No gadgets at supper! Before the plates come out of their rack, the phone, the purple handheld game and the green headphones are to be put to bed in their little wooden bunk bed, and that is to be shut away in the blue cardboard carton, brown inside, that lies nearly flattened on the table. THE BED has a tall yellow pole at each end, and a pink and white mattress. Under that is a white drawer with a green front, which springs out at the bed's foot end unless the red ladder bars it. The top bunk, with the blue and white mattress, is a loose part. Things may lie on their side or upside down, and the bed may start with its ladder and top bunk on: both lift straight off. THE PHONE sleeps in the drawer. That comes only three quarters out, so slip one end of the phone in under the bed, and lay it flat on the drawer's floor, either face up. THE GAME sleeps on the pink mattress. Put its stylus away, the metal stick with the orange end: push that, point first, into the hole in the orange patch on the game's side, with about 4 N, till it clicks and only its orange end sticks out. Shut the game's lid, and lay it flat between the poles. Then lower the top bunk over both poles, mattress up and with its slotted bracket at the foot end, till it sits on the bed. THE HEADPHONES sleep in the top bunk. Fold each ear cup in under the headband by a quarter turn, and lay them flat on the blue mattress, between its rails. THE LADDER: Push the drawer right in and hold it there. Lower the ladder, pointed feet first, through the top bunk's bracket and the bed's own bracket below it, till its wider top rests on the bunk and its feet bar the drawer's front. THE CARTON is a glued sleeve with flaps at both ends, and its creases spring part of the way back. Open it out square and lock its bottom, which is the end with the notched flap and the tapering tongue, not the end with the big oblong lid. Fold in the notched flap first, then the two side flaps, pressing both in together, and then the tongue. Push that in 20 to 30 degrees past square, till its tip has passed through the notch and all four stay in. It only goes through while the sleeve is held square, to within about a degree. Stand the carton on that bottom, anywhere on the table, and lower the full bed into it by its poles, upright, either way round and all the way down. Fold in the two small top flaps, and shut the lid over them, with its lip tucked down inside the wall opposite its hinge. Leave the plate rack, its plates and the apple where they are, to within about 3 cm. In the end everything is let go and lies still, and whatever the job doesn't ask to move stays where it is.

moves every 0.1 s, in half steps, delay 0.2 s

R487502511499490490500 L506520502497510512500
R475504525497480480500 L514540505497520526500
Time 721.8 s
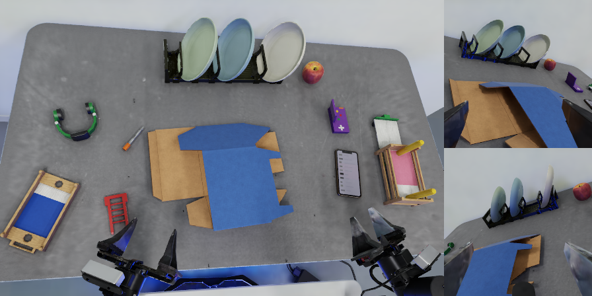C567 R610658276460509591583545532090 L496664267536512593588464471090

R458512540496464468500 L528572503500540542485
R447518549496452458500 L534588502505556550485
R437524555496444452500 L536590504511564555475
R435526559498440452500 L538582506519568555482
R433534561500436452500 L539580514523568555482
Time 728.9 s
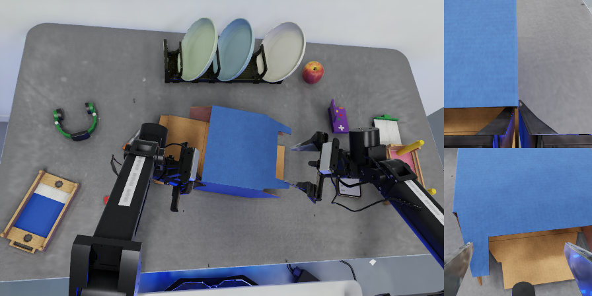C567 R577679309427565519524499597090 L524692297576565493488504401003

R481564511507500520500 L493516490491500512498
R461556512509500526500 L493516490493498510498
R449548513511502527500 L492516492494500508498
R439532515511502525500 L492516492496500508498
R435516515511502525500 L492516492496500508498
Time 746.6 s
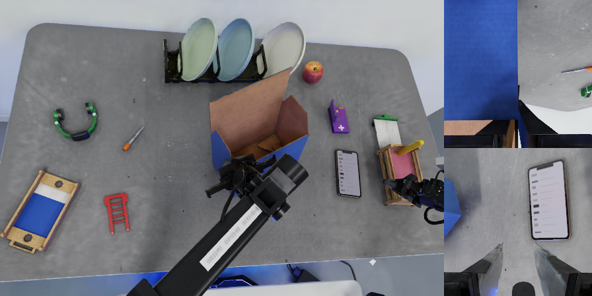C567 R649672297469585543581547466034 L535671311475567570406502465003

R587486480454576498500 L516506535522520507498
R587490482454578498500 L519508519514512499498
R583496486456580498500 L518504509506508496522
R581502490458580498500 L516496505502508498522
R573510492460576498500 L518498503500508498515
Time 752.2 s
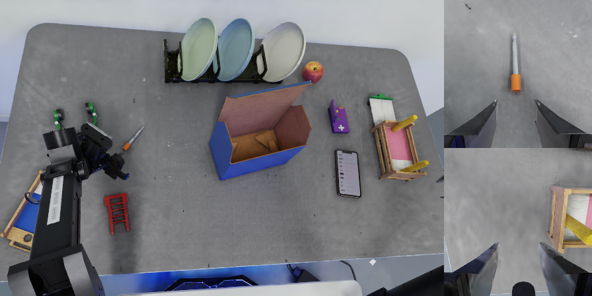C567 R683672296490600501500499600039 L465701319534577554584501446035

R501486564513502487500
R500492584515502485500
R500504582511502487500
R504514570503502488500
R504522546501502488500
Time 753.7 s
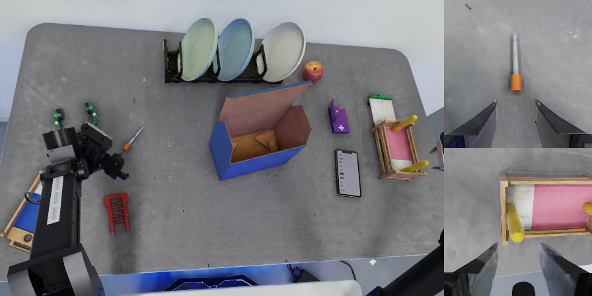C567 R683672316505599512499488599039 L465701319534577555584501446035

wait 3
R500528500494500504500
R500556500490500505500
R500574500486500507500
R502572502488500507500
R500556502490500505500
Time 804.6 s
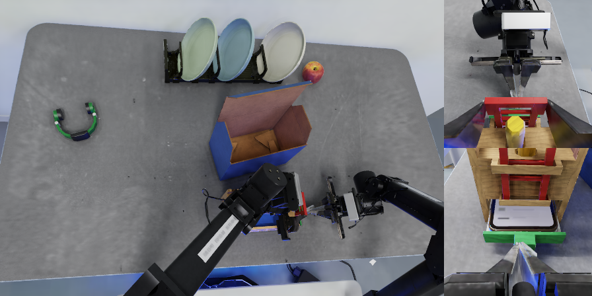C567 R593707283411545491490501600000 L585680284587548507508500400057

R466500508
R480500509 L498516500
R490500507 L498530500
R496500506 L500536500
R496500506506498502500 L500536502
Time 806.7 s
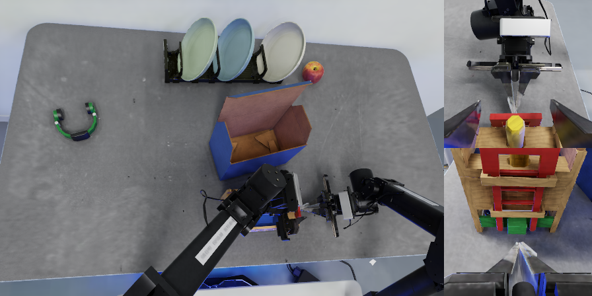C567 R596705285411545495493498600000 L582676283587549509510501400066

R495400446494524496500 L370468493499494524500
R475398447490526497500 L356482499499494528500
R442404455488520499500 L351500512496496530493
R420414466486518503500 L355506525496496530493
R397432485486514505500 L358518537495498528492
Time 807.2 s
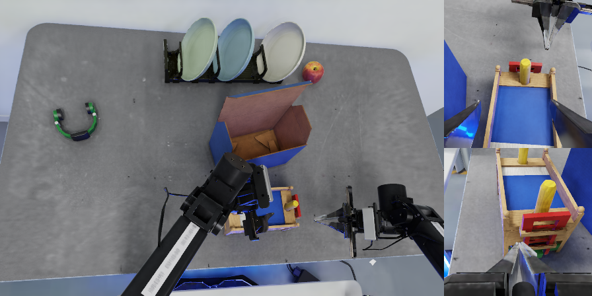C567 R591681272412547508507496600000 L551667285575564516517504402063

R382442500486514507500 L362524541493500526495
R391458510488516507500 L364530545493502520494
R405466515490518507500 L366532545495504518500
R435476515494516506500 L368532543497504516495
R457480514496514504500 L370534539499502516500
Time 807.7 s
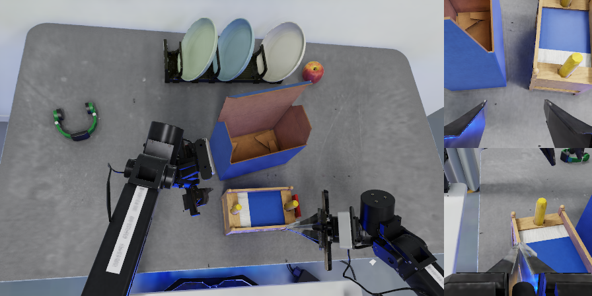C567 R565669268410544508511504599000 L517673298560578517522504402053

R481486513500510504500 L368536537501500516494
R495492514502506502500 L368538539501500516495
R501496512 L368538541503498520500
R501496510 L368538541503496522500
R501494510 L370534545503494522500
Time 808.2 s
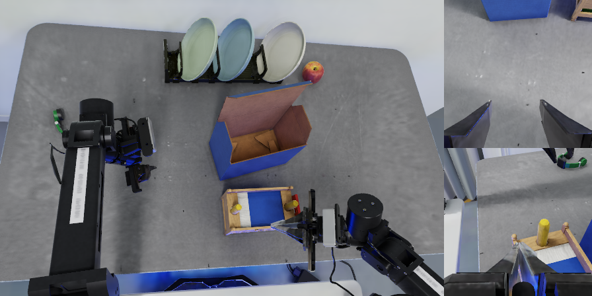C567 R559667268410542510514507599000 L483682311547586520525509404046

R501494510 L369534549501492522500
R502496508 L371536547499488522500
R502498506 L374536544497486522500
L392534531495486518500
L411532521495488514500
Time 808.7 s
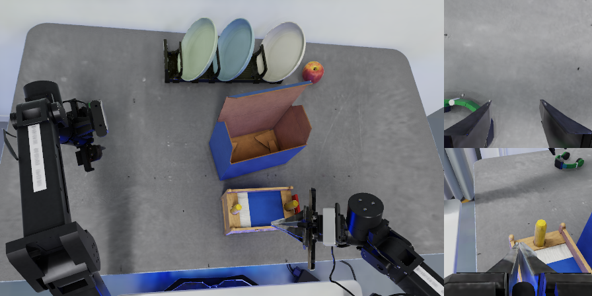C567 R560667269410542512516506599000 L450690325527592527532518407046

L441524511496492508500
L462518504496496504500
L486510497
L498508494
L504506494
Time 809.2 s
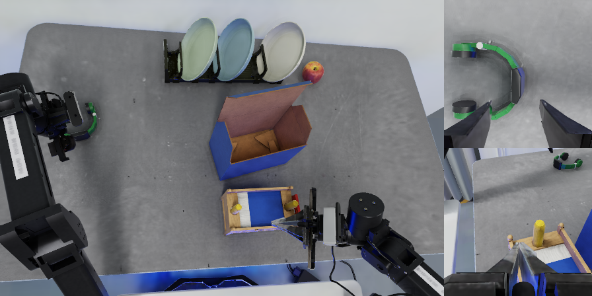C567 R560667270410542512516506599000 L435694329517595528537520409046

L504506494
L504504492
L504504492
L502504496
hold
hold
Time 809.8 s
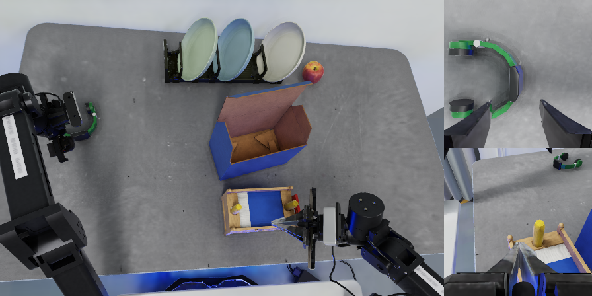C567 R560667270410542512516506599000 L435695328517595526536519409046

hold
hold
hold
hold
L506520506496500498500
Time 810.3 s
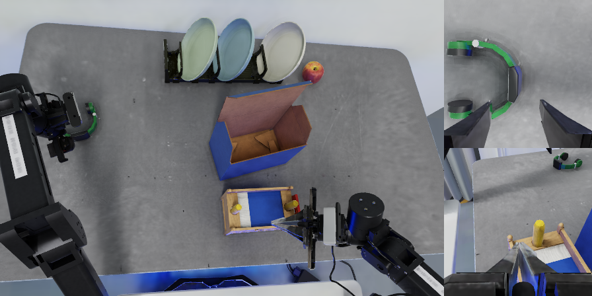C567 R560667270410542512516506599000 L435695328518595526536518409046

L509540512494500498500
L513556513492500498500
L513556517494500498500
L507544514
L505532510496500500500
L504514506498500502460
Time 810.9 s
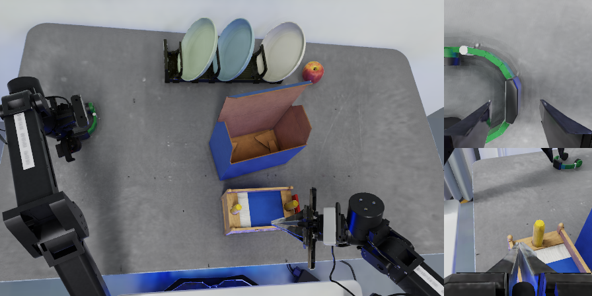C567 R560667270410542512516506599000 L438706331521595522536513408046

L502508502498498502460
L500502500498498502469
L498502500498498502486
L498502498498500502486
L498502498500500502486
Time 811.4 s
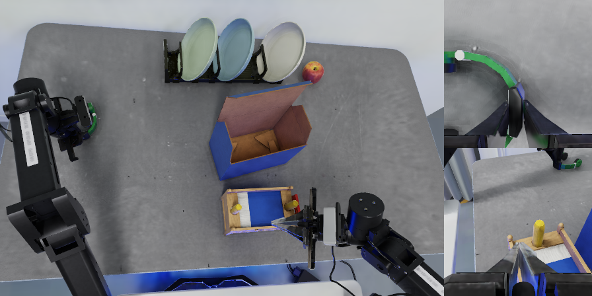C567 R560667270410542512516506599000 L438708332521595521536512408014

L502480498
L504456496500502502490
L531436486506518506490
L555428473514532509490
L584420456519550513490
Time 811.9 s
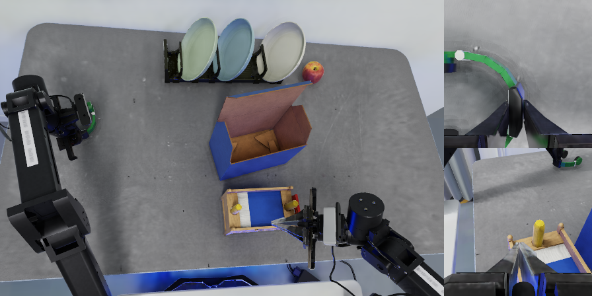C567 R560667270410542512516506599000 L440702330519596520534513407014

L595418447525560517490
L601424437523564519490
L603430435521566519490
L607434435517568519490
L609434438517568521490
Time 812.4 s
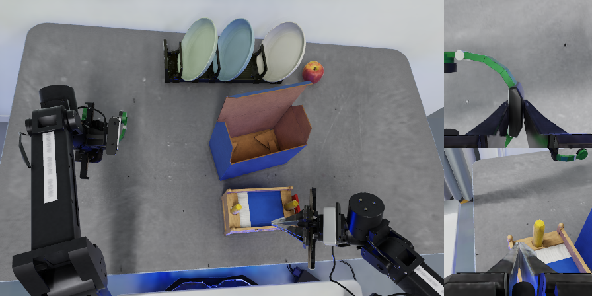C567 R560667270410542512516506599000 L466683313518595525481528406014

L613434438515566521490
L613436436513564519490
L616440434513562519490
L616444432513562519490
L619452436511562519490
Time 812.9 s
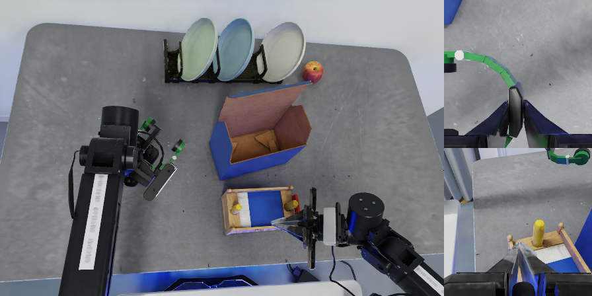C567 R560667270410542512516506599000 L492669300517595526436531430014

L621458440511564521490
L621468452509562520490
L618478464507560522490
L599492475505550520490
L583500480503540516490
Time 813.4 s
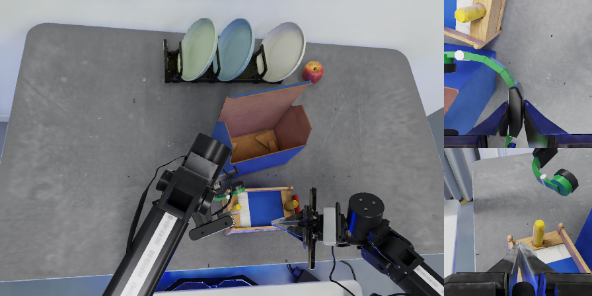C567 R560667270410542512516506599000 L523660288515596524406521475014

L553498489503526512490
L534498492502518508490
L512496497502508504490
L504494498
L500494500
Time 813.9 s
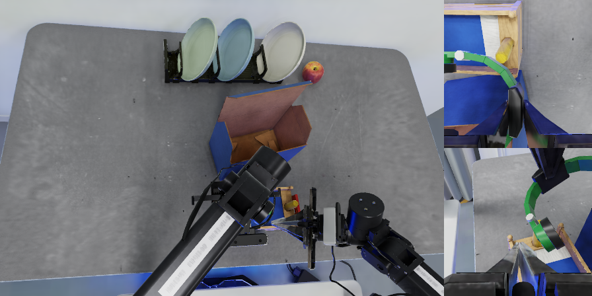C567 R560667270410542512516506599000 L537661285511597522401513495014

L500494500
L500496500
L498496500
L500496500
hold
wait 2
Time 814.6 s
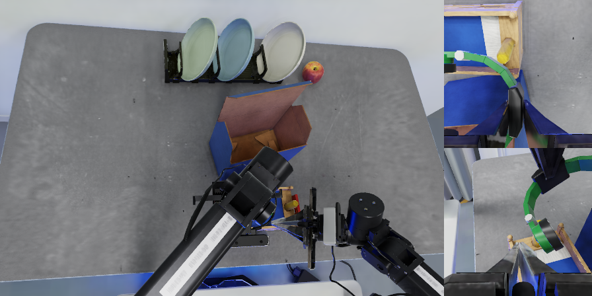C567 R560667270410542512516506598000 L537660285511597522401513496014

R497496516500498506500
R496494534499494512500
R490488542499490514500
R484482541501490516500
R472480537503494510500 L502500496
R463478528506498504500 L502500496
R463484518 L504500494
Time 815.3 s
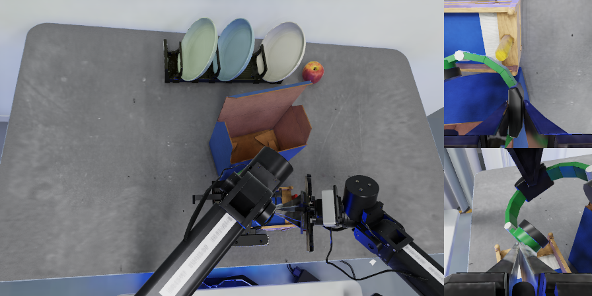C567 R557665279406535507511509599000 L536660285510597524401511496014

R465490510 L506500498
R480496505 L504500500
R492500504
R521496511
R545494516
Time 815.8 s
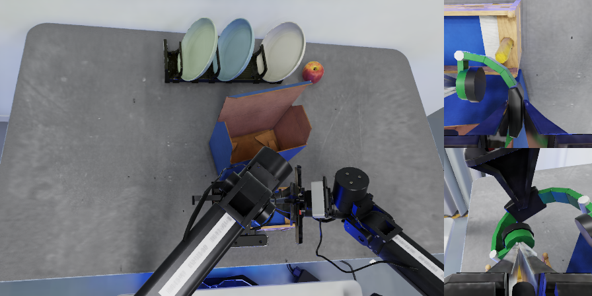C567 R551663281406534507511508599000 L537660285511597523401512496014

R555484529
R550476537 L492500504
R537468556 L492500504
R525464565 L494500502
R507466560 L496500500
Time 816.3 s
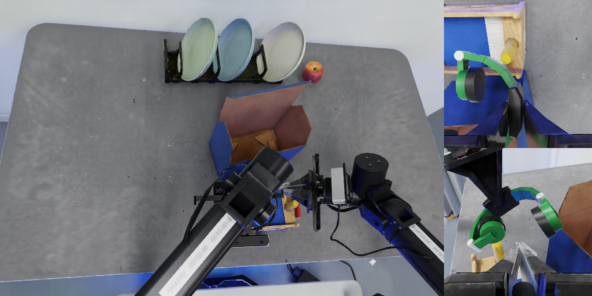C567 R563657293406534510513507599000 L538660285512597522401513496014

R495470550
R475484527
R460494508
R461508486
R471514476
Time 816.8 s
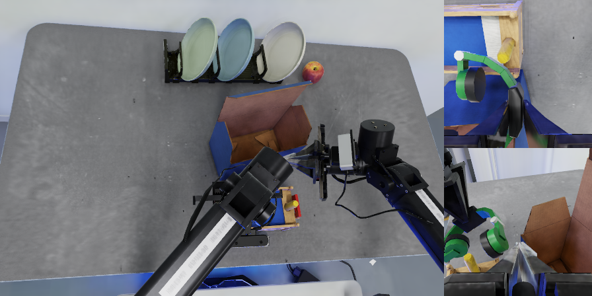C567 R560652302406534508511507599000 L537660285511597523401513496014

R486520465
R492520460
R482520457 L502500504
R470518462 L502500504
R465512474 L502500504
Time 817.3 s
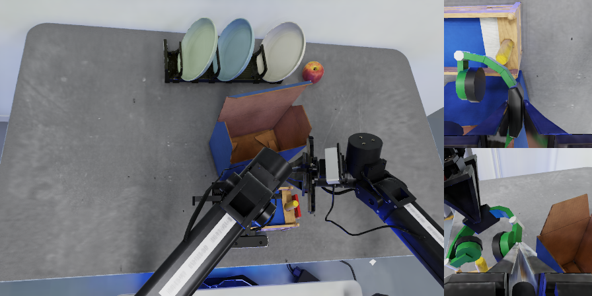C567 R556656294406534509512507599000 L537660284511597522401512496014

R465506482 L504500502
R478502491
R490500495
R514500499
R532500500
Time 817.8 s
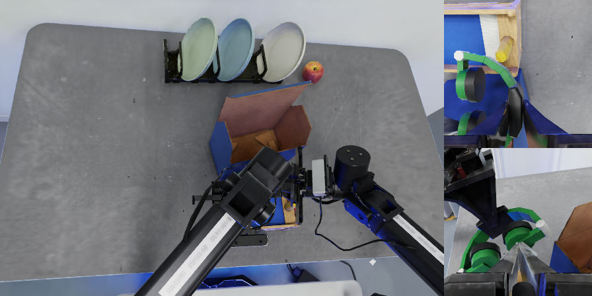C567 R550658291406534509512507599000 L537660285511597523401512496014

R548500500
R552502499 L496500496
R542502496 L496500496
R528502493 L496500498
R512500493
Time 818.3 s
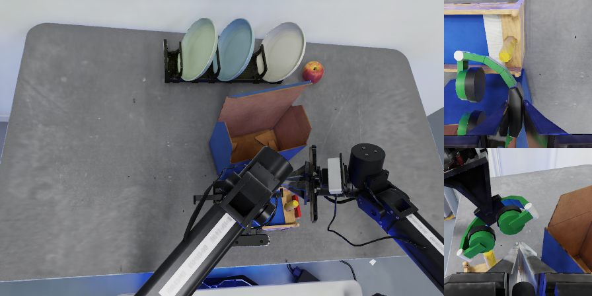C567 R561658292406534510513507599000 L537660285512597523401513496014

R502500494
R498498494
R498498494
R498498494
R498498496
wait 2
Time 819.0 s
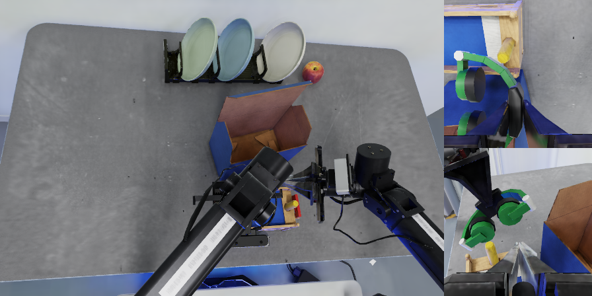C567 R562658292406534509512508599000 L537660285512597523401513496014

hold
hold
R518500501498512498500 L514498507496484496490
R536498502496526494500 L527494511492466492490
R564508505493548486514 L541500514487444487490
R584522504487562481509 L547506512485430483490
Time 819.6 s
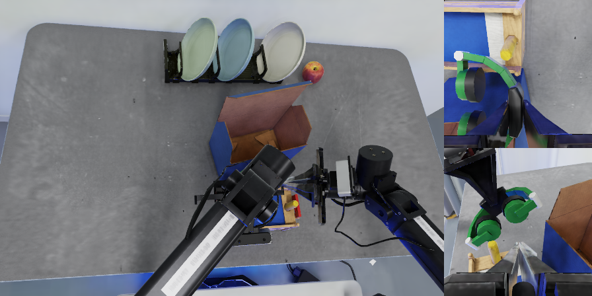C567 R566657290408536517521508597002 L540659287512597522403516482014

R598532503481574479518 L548514508485424477490
R606536503479580479512 L546514504485422475490
R610534502479582477520 L548512504487422471490
R612534500479582477515 L548514504490422469490
R612536498479582477512 L546522498488422469490
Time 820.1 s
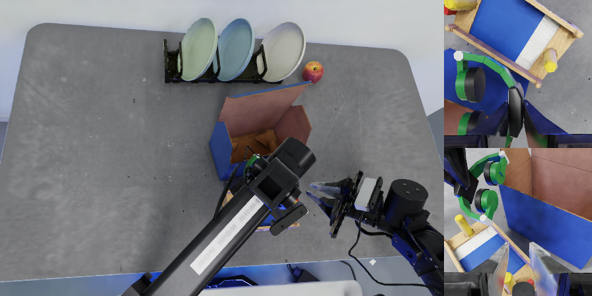C567 R586663289433552553567511573027 L549662289514597520428524435014

R612536496479582479505 L546528494484422469490
R600530495483572481500 L547540474479426471490
R588526495487562483500 L548548460475430473490
R564516495493546488500 L541548450477444479490
R546508496497534490500 L533544452481456481490
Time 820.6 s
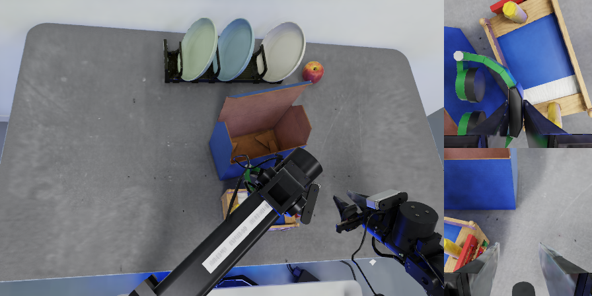C567 R610670288482570569598504521039 L558673283521596516486520403014

R526502499498520494500 L522528465487470485490
R516498503500510498500 L519518477491478488490
R508494504502506500500 L514506491496488492490
R508494502 L512498497500496494490
R506496502 L508496500
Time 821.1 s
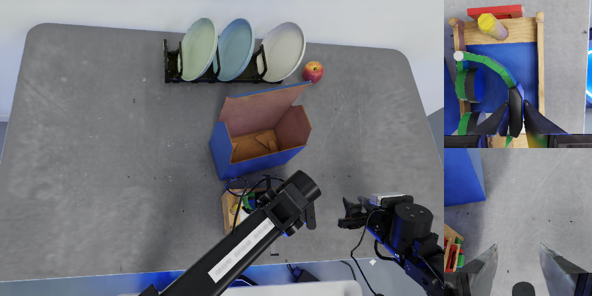C567 R614671287491572569599501512039 L561679276524596512506511401014

R506496502 L508496500
R506498502 L508496500
R504498502 L508496502
R504498502 L506498502
L504498500
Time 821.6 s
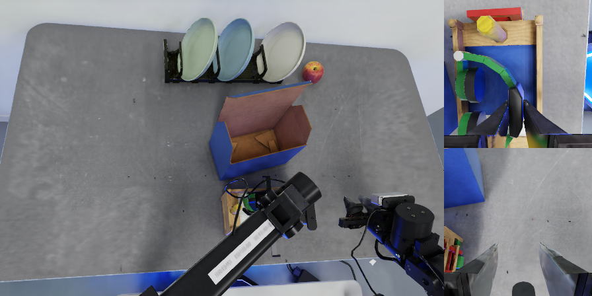C567 R614671287492572569599501510039 L561679276525596513506511401014

hold
hold
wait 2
L500518500
L502534500
L502538500
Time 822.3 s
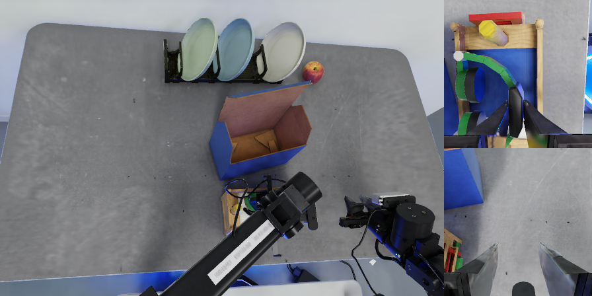C567 R615671288492571570600501510039 L562680276526596513506512401014

L504532502
L502518502500500500514
L502508502500500500513
L500504502500500500510
L498504500
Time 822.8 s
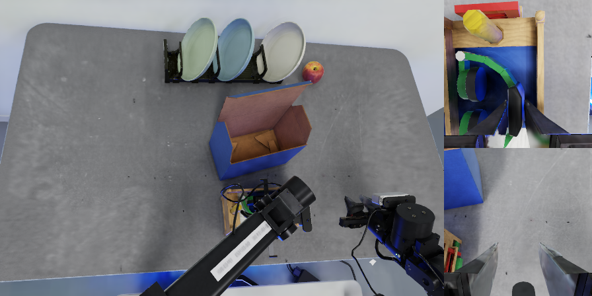C567 R615671288492571570600501510039 L562685276526596513506512401025

L498504500
L498504500
L498504500
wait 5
R484492499 L492474496
R470484498498502504500 L486450493
R438482491498504508500 L482430491
R415486484498506508500 L480428491500498498500
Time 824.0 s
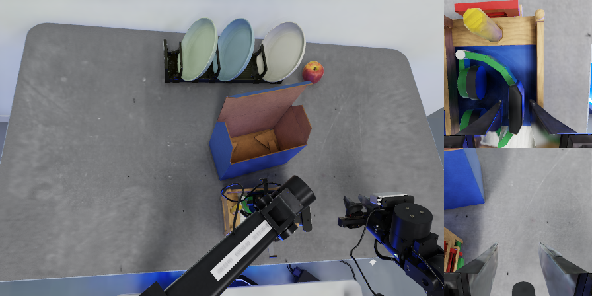C567 R612669288492571570599501510039 L561682275525596513507511401025

R399492485496506508500 L472446501493480488500
R392492488496506506500 L465462512489462475500
R406506491500506500500 L459470524484448463500
R426518492502504494500 L458468532482440455500
R454518496504504494500 L460470536480438451492
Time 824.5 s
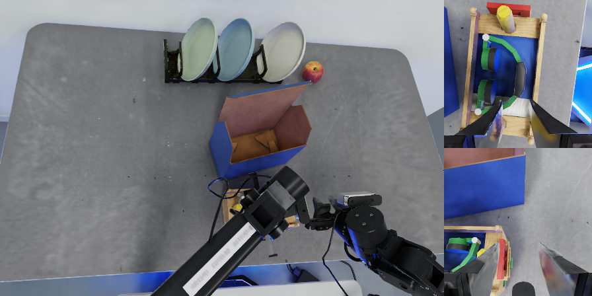C567 R587668285489573568599505511039 L553671276536593513528503404025

R470514498504504496500 L460472540481438449492
R488506501504504496500 L458474546481438447490
L455474548481440445494
L453476550481442443493
L453476552483442443495
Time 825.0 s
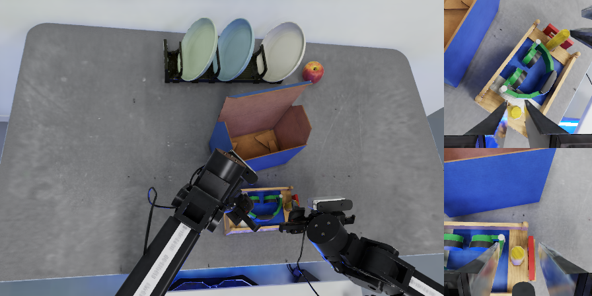C567 R580671284493571570599500510039 L539666286563574525568463436012

L451476552483444443495
L449474553483444443500
L447474553481444441495
L445474553481444441500
L443474557481444443500
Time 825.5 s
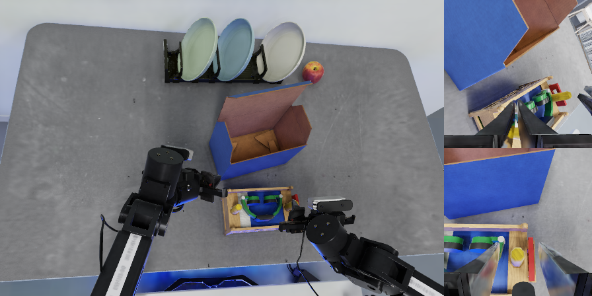C567 R580671284493571570600500510039 L527665296573551544565428476000

L441474559479446443500
L443474555481452447500
L447476549482458451500
L460480536490468465500
L471482527495478476500
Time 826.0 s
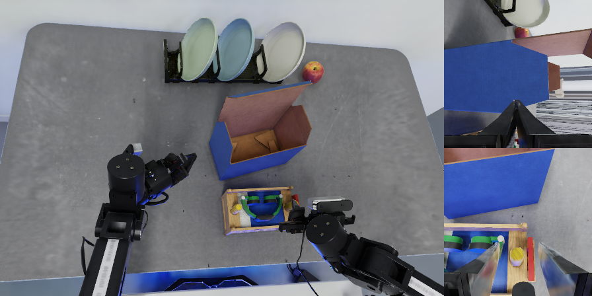C567 R580671284493571570600500509039 L514662308568532566530406514000

L483486517501488488500
L491490510502494496500
L498490504
L498490504
L498492504506498502500
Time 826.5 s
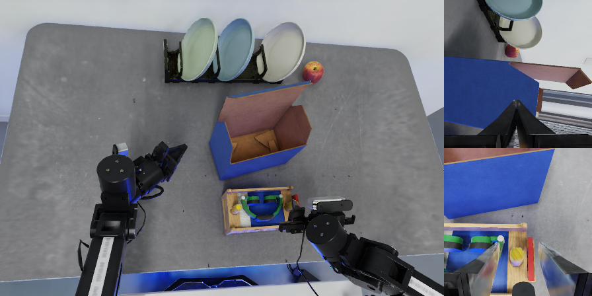C567 R580671284493571570600500510039 L511661310565527571518404520000

L498492504
L498492504
L498496502
hold
hold
hold
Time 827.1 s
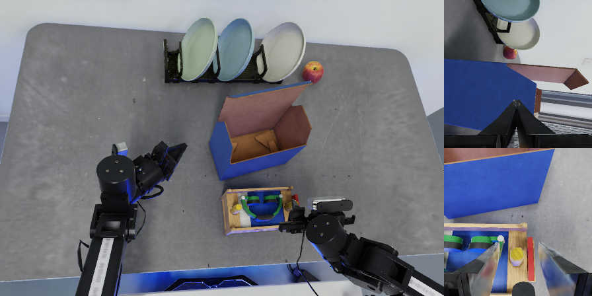C567 R580671284493571570600500510039 L510660311565526572519403518000

hold
R500516500
R498534500
R498544502
R496544504
R496534504
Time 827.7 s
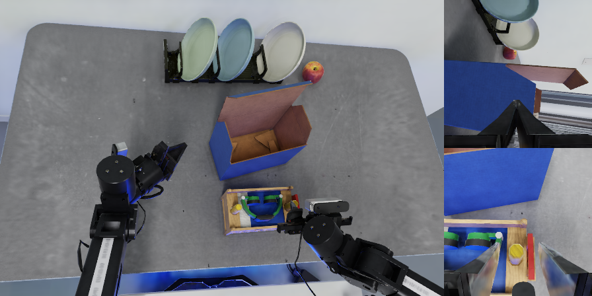C567 R580677284494572569600499510039 L510660311565526572519403518000

R498526502
R498512502502500504461
R498504502502500502461
R498500502500500502476
R502500502500500500484
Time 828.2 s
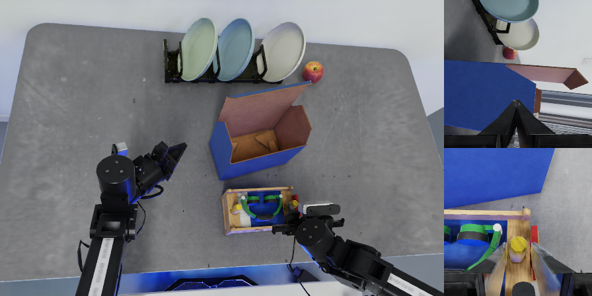C567 R580682284493571570600500510017 L510660311565526572519403518000

R502500502500500500483
R500500502500500500483
R502482502
R502464502
R504442508502498500490
R501424516506496504490
R504398536509490510490
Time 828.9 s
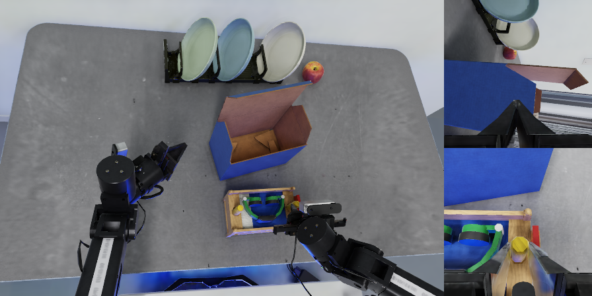C567 R582680283496574567599496511017 L510660311565526572519403518000

R503378550511486515490
R505370556513482515490
R505374552511480513490
R501380550509478510490
R497384550509478510490
